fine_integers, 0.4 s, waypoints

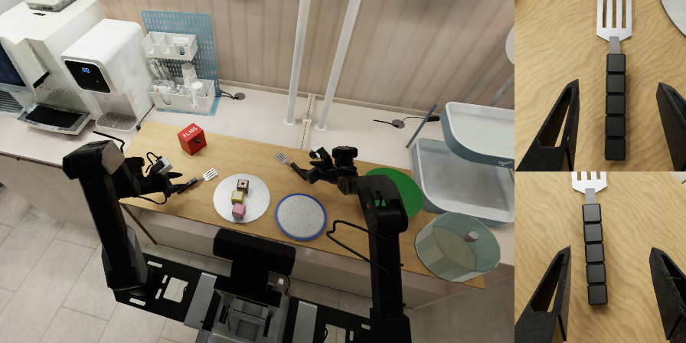R 529 -65 94, 51 66 -55, 79 -61 0, 49. L 354 359 94, 66 -52 -54, -62 -78 -1, 48. Camera -95 -41 904, 56 15 -82, 26 -97 0
52929,-6507,9370,-22036,-10763,-11775,4939,35360,35930,9371,23751,-8339,12928,4805

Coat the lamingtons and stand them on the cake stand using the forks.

53357,-5356,8997,-21695,-11041,-11666,5022,35324,35913,9395,23760,-8336,12938,4756
